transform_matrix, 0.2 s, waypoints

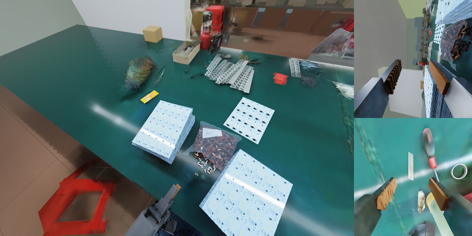R 525 -780 119, 22 -19 -96, -66 -75 0, 49. L 314 43 149, 81 -56 16, 13 -9 -99, 40. Base. Head 8 56. Camera 302 5 520, 55 13 -82, 11 -99 -8
right matrix: 0.717 -0.662 0.217 0.525 -0.635 -0.749 -0.186 -0.780 0.285 -0.004 -0.958 0.119; gripper: 0.049
left matrix: -0.568 0.130 0.813 0.314 -0.823 -0.095 -0.560 0.043 0.004 -0.987 0.161 0.149; gripper: 0.040
base: 0.000 0.000 0.000
head: 0.139 0.979

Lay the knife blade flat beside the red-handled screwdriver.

done
